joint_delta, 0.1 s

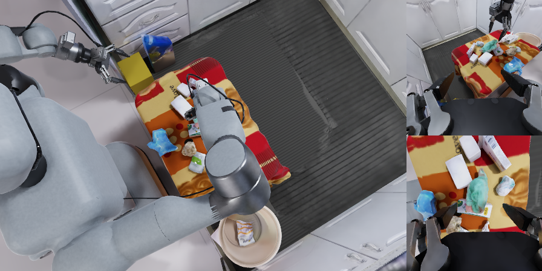R joints 44 87 -109 90 101 -33 -8, 422 65 636, 3 15 -99, 99 -17 0, 99. L joints 149 -46 -78 -126 -42 0 30, 252 330 728, 65 -43 -62, -55 -83 0, 100. Camera 269 -211 1700, 10 18 -98, 87 -50 0

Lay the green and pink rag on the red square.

R494511506483496498489501
